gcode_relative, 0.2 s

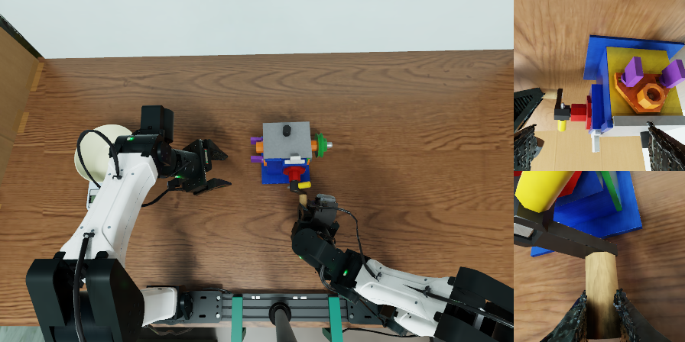R 234 -57 54, 81 20 -55, 1 -94 -33, 17. L 303 140 154, 14 -65 -75, 99 16 4, 60. Camera 68 33 799, 34 4 -94, 0 -100 -4

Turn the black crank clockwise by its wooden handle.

T1 G91 G1 X0.4 Y5.8 Z-0.9 A0.3 B-0.1 C0.2 S1.9
T2 G91 G1 X0.0 Y0.0 Z0.0 A0.0 B0.0 C0.0 S59.7
